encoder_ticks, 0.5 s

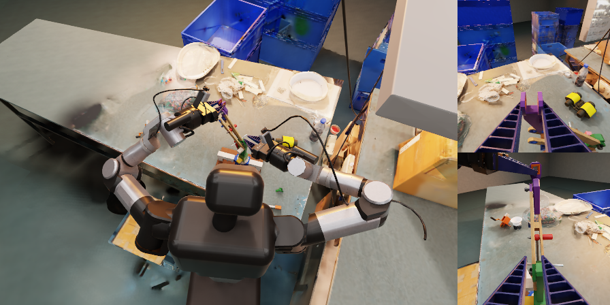R joints -102 -97 100 -138 -153 -12 -145, 419 -68 302, 62 75 -24, 77 -64 -1, 23. L joints -59 61 -19 -117 59 54 63, 528 59 390, 75 -61 -26, -63 -78 2, 28. Camera -172 -22 1221, 49 3 -87, 8 -100 1
892,940,3184,481,313,1915,401,23,1380,2738,1831,713,2714,2661,2759,28

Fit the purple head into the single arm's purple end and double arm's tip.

893,940,3184,481,313,1916,401,24,1400,2743,1833,721,2720,2641,2777,0
